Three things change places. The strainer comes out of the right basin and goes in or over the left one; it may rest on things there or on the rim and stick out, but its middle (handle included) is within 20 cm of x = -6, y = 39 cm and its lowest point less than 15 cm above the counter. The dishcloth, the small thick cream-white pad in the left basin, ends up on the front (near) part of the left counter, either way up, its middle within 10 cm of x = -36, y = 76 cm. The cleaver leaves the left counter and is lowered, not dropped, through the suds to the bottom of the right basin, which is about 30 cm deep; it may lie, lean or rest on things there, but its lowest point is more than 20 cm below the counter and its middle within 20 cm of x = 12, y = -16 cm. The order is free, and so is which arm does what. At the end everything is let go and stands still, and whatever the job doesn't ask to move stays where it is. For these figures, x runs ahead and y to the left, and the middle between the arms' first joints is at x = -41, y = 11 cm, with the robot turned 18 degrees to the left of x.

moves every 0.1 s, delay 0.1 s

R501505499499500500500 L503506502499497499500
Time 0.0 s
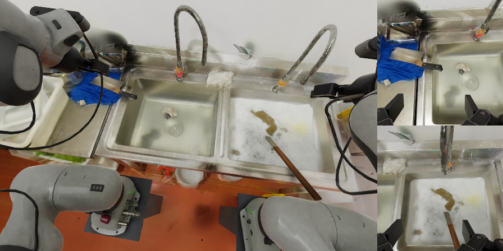C566 R603611323505588547599503484088e567564177 L426614349506590543598501482088e421562201

R501511499498499500500 L506513504499494499500
R503519498497498500500 L511523509498490498500
R504521498497498500500 L512529512497487497500
R505524498496498500500 L513531513496485496500
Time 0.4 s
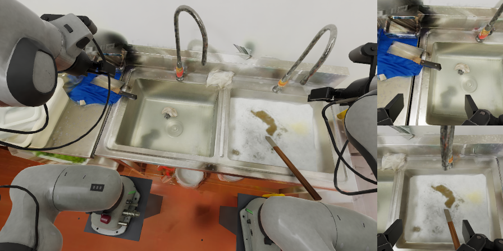C566 R603618322504590544599502486088e567563178 L429622351504591541600498496088e423558205

R505526498496498499500 L514530513497485496500
R505527498496498499500 L514529512497485497500
R505527497496497500500 L513530511497485497500
R505526497496497500500 L514530513496484497500
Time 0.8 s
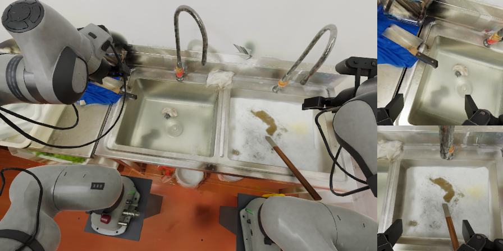C566 R604629320503593538599501489088e568560181 L435635356500593536598493518088e428550216

R505525498496498500500 L514530513497484496500
R504526498495498499500 L514530513497484496500
R504527498495497499500 L514530512497485496500
R506526498496498500500 L514529512496485496500
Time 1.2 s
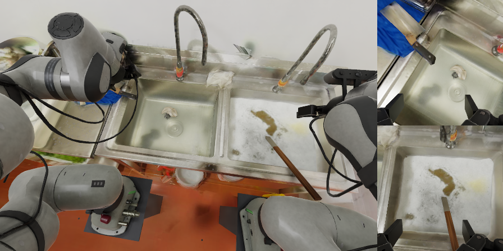C566 R606638319502595532600500492088e570556185 L440646360498595532592489538088e432543229

R505527498496498500500 L514529513496484496500
R505526497496497500500 L514530513496484497500
R505526498496497499500 L515530513496484497500
R505526498496498500500 L515530513497484496500
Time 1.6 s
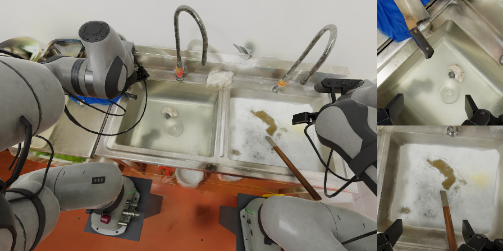C566 R608650318501597525600500497088e572550194 L447661364497597524577487562088e435538248

R504527498496498500500 L513529513497484496500
R504527498496497500500 L513530512497485497500
R504526498496497499500 L514530513496485497500
R503526498496498499500 L514530514497486497500
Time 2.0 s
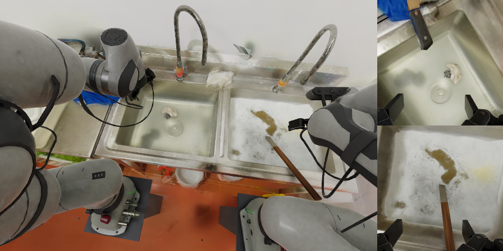C566 R609661316500598519600500500088e575544203 L452673369498598518560487579088e435538267

R504526498496498500500 L513531513497487497500
R504527499496497500500 L513531512497488497500
R504527499496497500500 L513531512497489497500
R503526501496498500500 L513531513498490498500
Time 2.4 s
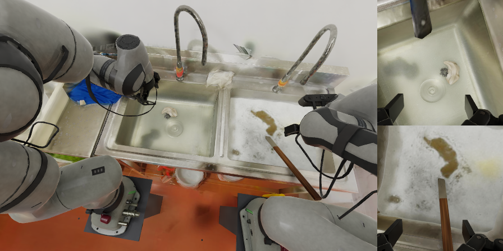C566 R610671315500599514600500503088e578540214 L457684372499599513546489588088e430540284

R503526501496498500500 L513531512499491498500
R504526502497498500500 L513531512499492498500
R503527502497498500500 L512531512498492498500
R502527503498498500500 L511532512499493499500
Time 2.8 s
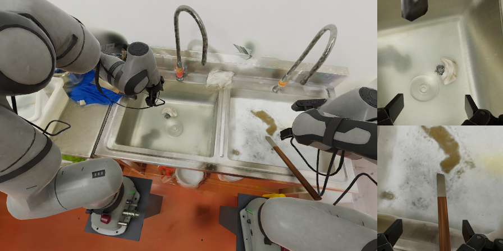C566 R612683315500600507600500506088e583537232 L462699377501600510532490594088e426548303

R502527504498498500500 L512532512499495499500
R502527504498498500500 L512532510500496499500
R502526504498498500500 L511532511499496499500
R502526505498498500500 L510533511500497500500
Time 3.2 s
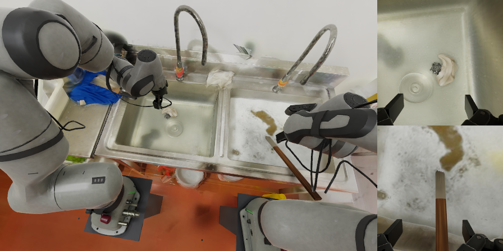C566 R612692316500600504600500509088e585537246 L466711380502600508526491596088e427556314

R501526505 L511533511
R502527506498499500500 L510533511501499500500
R501524507 L509530509
R501516506 L505520507
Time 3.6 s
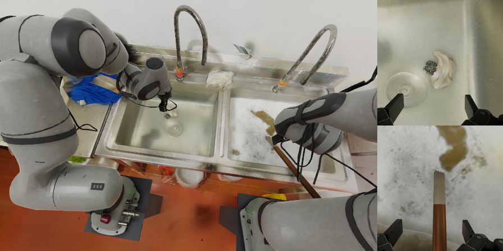C566 R613704318500600501599500511088e584541264 L471726384502600508524492597088e433567324

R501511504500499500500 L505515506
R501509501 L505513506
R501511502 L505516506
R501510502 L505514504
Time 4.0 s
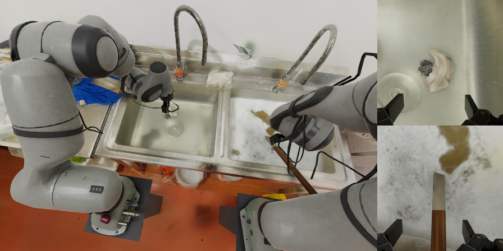C566 R613709318500600501599500511088e584544272 L473732385502600508524492597088e436572328

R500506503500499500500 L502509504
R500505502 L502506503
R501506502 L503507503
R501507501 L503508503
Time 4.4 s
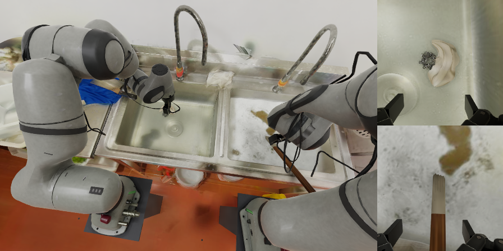C566 R613711319500600501599500512088e584546275 L474735386502600508524492597088e437576330

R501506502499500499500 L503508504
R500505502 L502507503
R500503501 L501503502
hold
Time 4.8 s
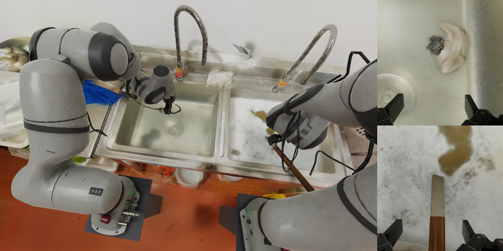C566 R613713320500600500599500512088e585547278 L475738387502600508524492597088e438578331

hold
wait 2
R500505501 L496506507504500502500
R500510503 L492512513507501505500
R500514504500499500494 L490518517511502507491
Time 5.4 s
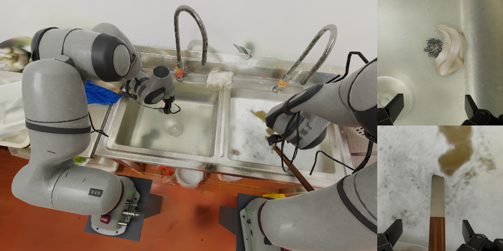C566 R613714320500600500599500512088e586548280 L472739389499599513525488596088e444581330

R501513505500499501494 L491520519512503507491
R500513505501500501492 L488521518511502506488
R501514505 L487523515508502504500
R500517504500499500493 L488521511504501502495
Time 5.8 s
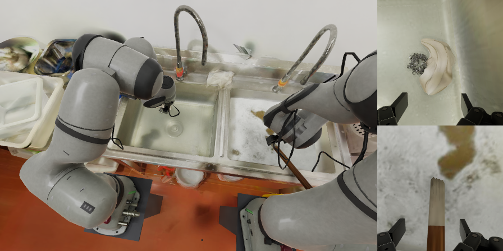C566 R613719321500600500599500513080e588552284 L469746395492596526529478593077e459588329

R499516505 L490518508
R500515506500500500493 L493515505
R500514505 L496513503
R501510503 L498509501
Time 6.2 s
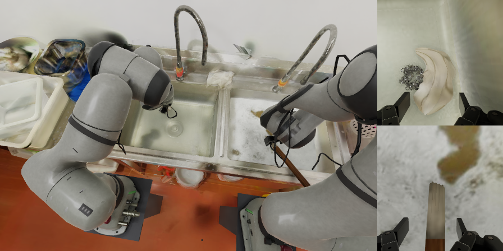C566 R613726323500600500599500513071e592557290 L465754398491595528530476592074e462596330

R500508503 L500505501
R500506503 L500502502499500500500
R500508503 L499503501498500501500
R500506502 L499502501
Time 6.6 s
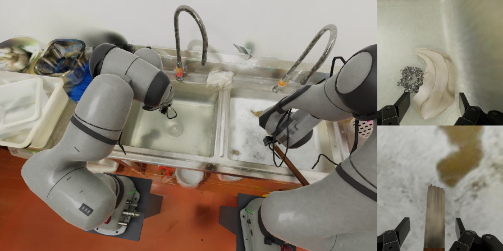C566 R613729324500600500599500513071e594560293 L465755398490596527530477592074e461597331

R500505502501499500494 L500500502498500500491
R500506502501499500494 L501500503498500500491
R501508502 L501500503498500500492
R500506502
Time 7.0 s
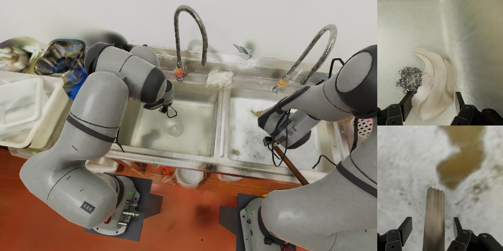C566 R613731324500600500599500514065e595562294 L465755399490596525530479593065e459597332

R500502502500500500460 L500501501499500500476
R500500501500500500460 L500501501500500500475
R500500500500500500460 L500501501500500500476
R500500500500500500460 L500501500500500500483
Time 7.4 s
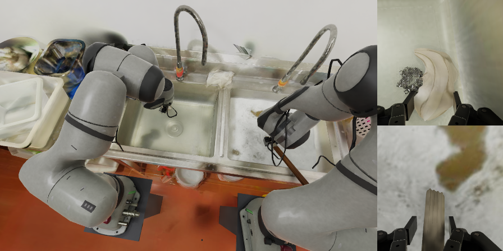C566 R613732325500600500599500514041e596563295 L465755399490596525530479593051e458597333

R500500500500500500460 L500502499499500500490
R499500500499500500469 L500501499499500500490
R499500500499500500470 L500501499500500500490
R499500500500500500470
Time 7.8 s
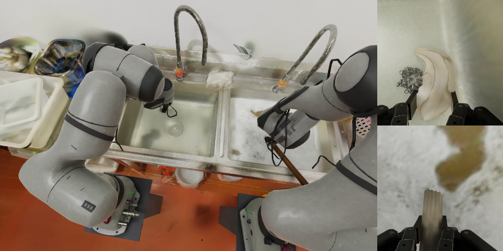C566 R613731325500600500599500514031e596563295 L465755399490596524530480593051e458597333

hold
hold
hold
hold
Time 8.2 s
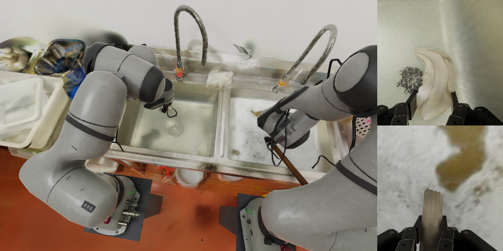C566 R613731325500600500599500514031e595562294 L465755399490596525530479593051e458596332

hold
R501496498 L501495497
R502491497 L502490494
R503484495 L503478486
R504479496 L504470482
R502486497 L502477486
R503482495499499500490 L501477485
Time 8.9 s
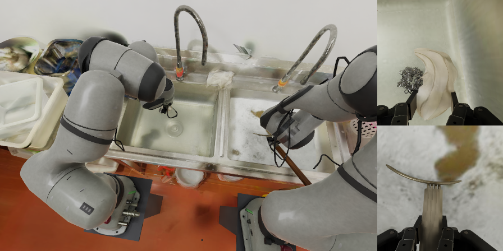C566 R614726323500600501599500513031e593558290 L466747394490596525530479593051e460588328

R505476493 L501474481
R506464492 L501463475
R504462491500499501490 L501460475
R505466489 L497466476
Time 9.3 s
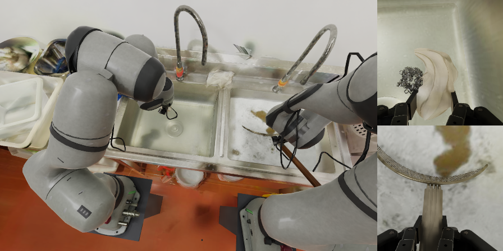C566 R616714320500600500599500515031e588549279 L467734385490596525530479593051e461575320

R506466490499499500490 L496469476499501500490
R505464491499498500490 L494469477
R503464490 L493469478500502501490
R503464491501498500490 L491471478500503501490
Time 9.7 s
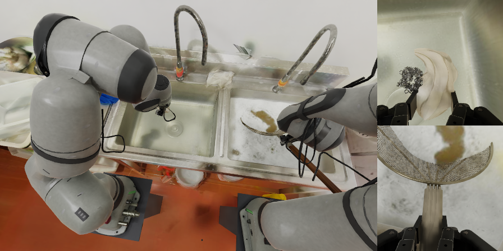C566 R618700316499600499599501517031e586541261 L464722376490596525531480593051e458563311

R503464492501497500490 L493472478500503500490
R501464493502497501490 L489472480500503500490
R501464493501497501490 L487473481500504501490
R498464495503495501490 L489474479500504501490
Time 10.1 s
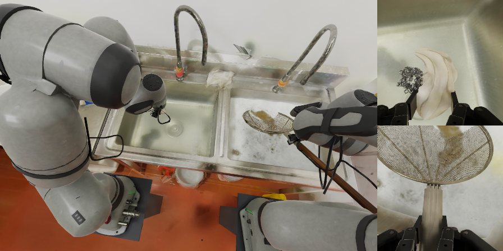C566 R618688314499600502598501521031e586537241 L461712369491596525535479591051e453554303

R495464496503494500490 L490474480500504500490
R494464498504494501490 L488474480500504500490
R495465497503493501490 L487474480500504500490
R494467498504493501490 L488474480500504500490
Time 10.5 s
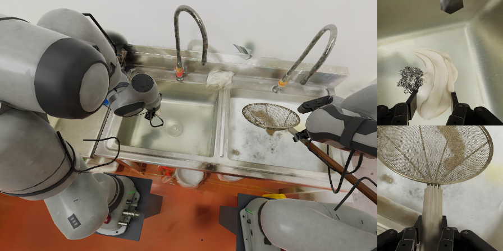C566 R616672312496600507595501531031e584540217 L456701360493596526540479589051e442544290

R493468499505493501490 L488474480500503500490
R493473499504494501490 L487475481500503501490
R494478499503495501490 L489477482500503501490
R496483500502496501490 L492483487
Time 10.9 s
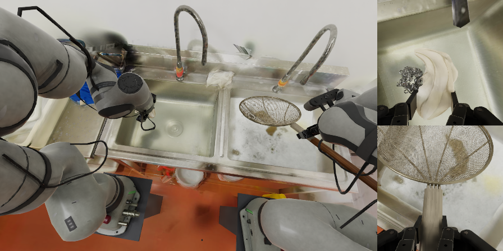C566 R613661312494599513592500540031e582544203 L452691352494596526544480587051e426539279

R496485501502497501490 L494489491500502500490
R498491501 L497495497
R500495501 L499498499
hold
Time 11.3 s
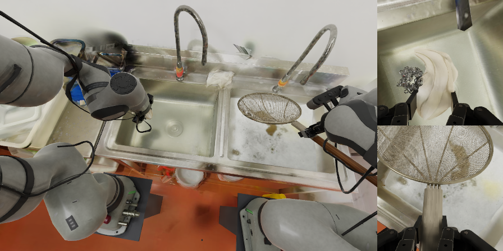C566 R612658312493599514591500542031e581546199 L451688350494596526545479587051e417538273

hold
hold
hold
hold
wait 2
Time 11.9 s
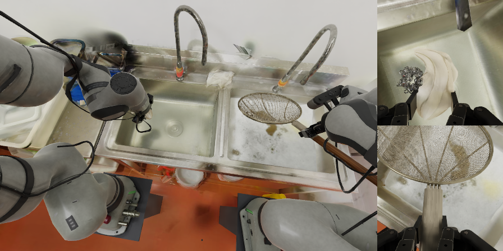C566 R612658312493599514591500542031e582546199 L450688350494596526546480587051e416538273

hold
R493499503500499500490 L494500498
R486499505501497501490 L487500497
R475498510501495501490 L477499495
R471498512502493501490 L472499494
R468497514502493501490 L470499493
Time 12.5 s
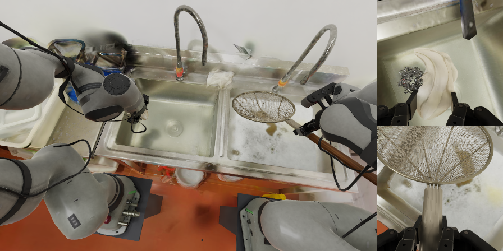C566 R603657316491598515587501549031e584547199 L442688349494596526546480587051e412538269

R468497513502493501490 L470500492
R469497513502493501490 L470499493
R468497514502493501490 L470499493
R469498514502494502490 L471499493
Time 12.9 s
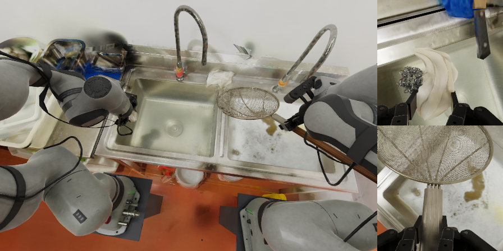C566 R590656321487598516581501558031e588546201 L430687347494596526546480587051e406539263

R469498514502494501490 L471500492
R469498513502494501490 L470500493
R468499513502494501490 L470500493
R468500512501495501490 L470499493e484507478
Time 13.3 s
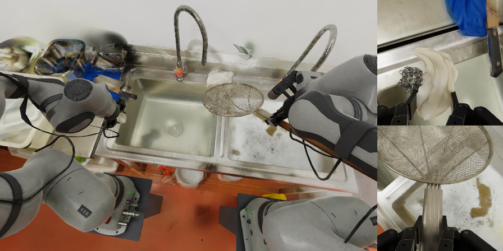C566 R577655326483597517575501566031e591544206 L417687344494596526546480587051e401541255

R468500512501495501490 L471499493e484508477
R467500511501496500490 L471499493
R467500511502497500490 L470500493
R468502510501498500490 L471501493
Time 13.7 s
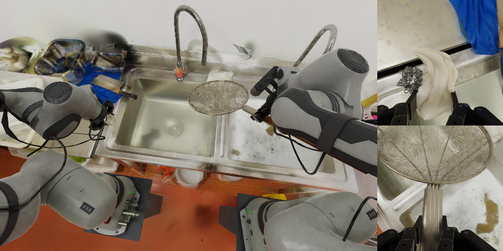C566 R563655331482597518571500571031e592542213 L404687341494596526546480587051e396543247

R468502509500498500490 L471501494500501500490
R467502508 L470502494
R466502508 L470503494
R467504506 L471504495
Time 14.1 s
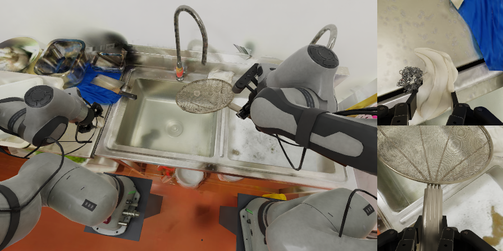C566 R551655333481597517569501572031e590540220 L393687339494596526546480586051e395544243

R468505506 L471507495e493503502
R467505506 L472510496e492501513
R466505505500501499490 L473513498
R467505505 L475516499
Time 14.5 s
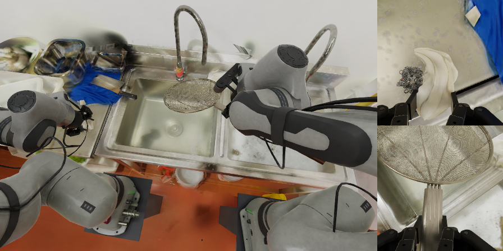C566 R535657335482597517570501572031e586538228 L380691336494596526546480586051e392545246

R469504505499502499490 L479517499
R481503504 L487512500
R486502503 L493509500e482510499
R487502502 L494508501e481511494
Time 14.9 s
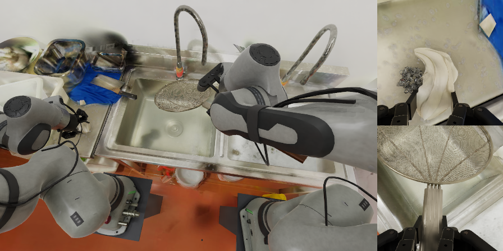C566 R526658337483597516571501571031e581537234 L374696336494596526547480586051e388546253

R483503502500501499490 L494509501
R487503503 L495508501
R492502503 L497506501
R494501502 L498504501
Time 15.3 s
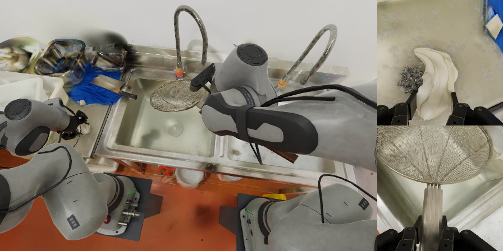C566 R520659337483597516571501570031e578536237 L372699336494596526546480586051e382550251

R494502501 L499503501
R493502502 L500503501
R494502503 L500503502
R494502502 L499502502
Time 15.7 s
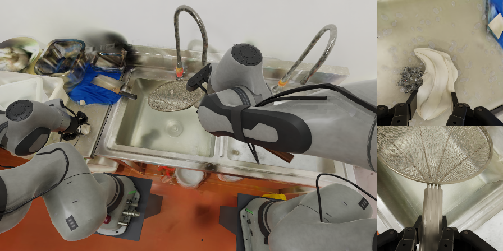C566 R517659337484597516571501570031e577536238 L372700336494596526546480586051e380551251

R497502501
hold
hold
hold
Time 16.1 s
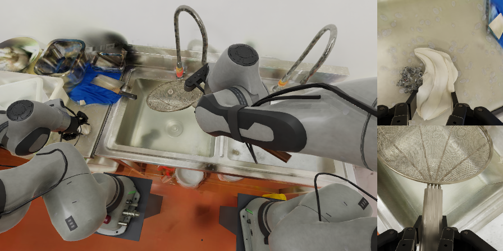C566 R516660337484597516571501570031e576536239 L372701336494596526546480586051e379552250

R498503500500502499490 L500500500501500500538
R494507499500503499490 L500501500501501500538
R485514497499506499490 L500501500500500500537
R479519497499508499490 L500500500500500499528
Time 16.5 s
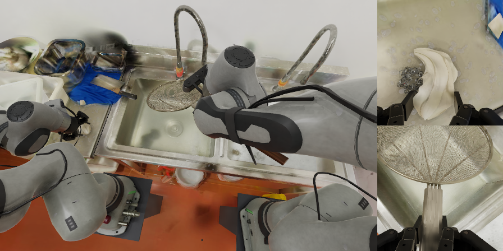C566 R515661337485598516574500567031e575537241 L372701336494596527547479586065e379552250

R476522497498509498490 L501494501500500500518
R475522497498509498490 L502488501500500500509
R477523497498509498490 L502485500
R477523497499509498490 L503485500499500501500
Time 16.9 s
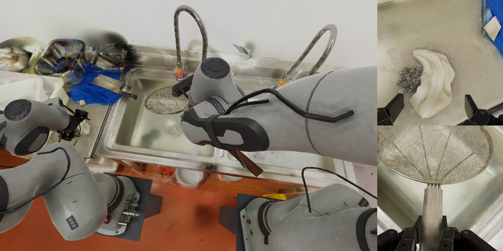C566 R505670335489598514582501557031e568538249 L372698337494596527547479586088e383549251

R479525497499509498490 L504483501500499502500
R479526498499509499490 L506479502
R480528499499509499490 L508478502500499502500e521494476
R481529499500509499490 L507477502499499502500
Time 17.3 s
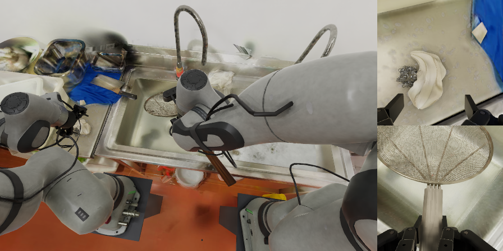C566 R495682333493599513590500544031e559542260 L374689339491596527546480586088e393544250

R484529500500509499490 L508481504500499503500
R486529500500509499490 L510485506500499503500
R489531501499508499490 L513491507499499504500
R488532502500508499490 L510490507499499504500
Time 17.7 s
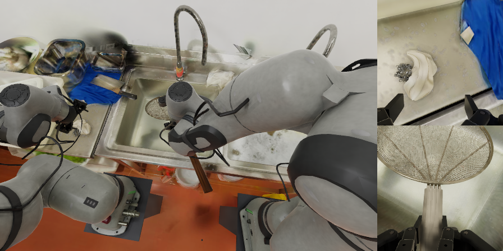C566 R489695333496599513595500532031e550547269 L378683341487595527546482587088e396545241

R490533503500508500490 L510492507500499504500
R492533503501507500490 L511494507500498504500
R495531502500506500490 L513496508500498505500
R496529503500506500490 L513497509500498505500e504496510
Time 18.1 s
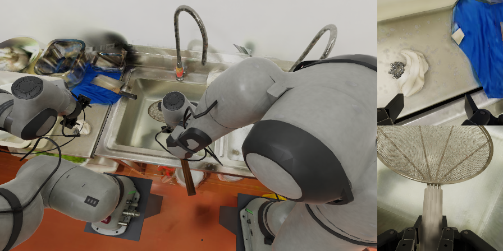C566 R486708333497599513598500521031e542555276 L383680345481594527545484588088e398544241

R497524502500504500490 L512498509500499504500
R498520502 L511498509500499504500
R499516500 L512498510500498505500
R500513500 L512499510500498505500
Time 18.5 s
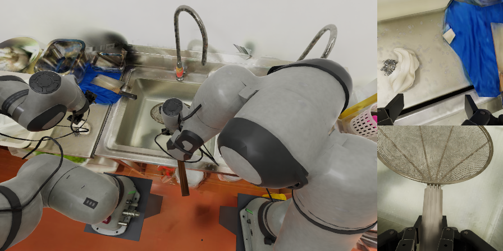C566 R485716334498599513598500518031e536560279 L387678349476593528545485588088e399542245

R501509501 L513499510500498505500
R501506500 L512499510500498505500
R500503500 L512500509499499505500
R501503499 L512500510499499505500
